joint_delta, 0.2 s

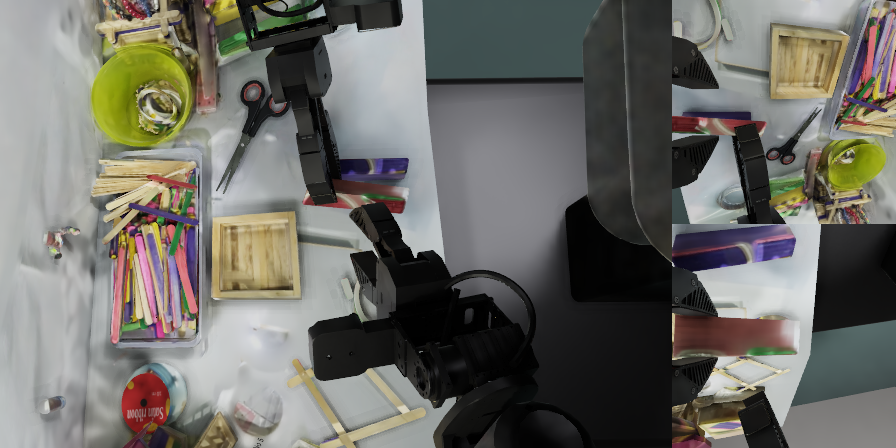R joints -39 -35 92 -59 67 -46 -18, 215 -48 98, -20 78 -60, 14 63 77, 39. L joints 5 53 -66 -118 86 0 29, 173 22 150, 28 -54 -79, 3 -82 57, 45. Camera 205 163 946, 0 -19 -98, -100 0 0

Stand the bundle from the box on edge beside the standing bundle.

R460577537580595489390461 L499482497518496501498501
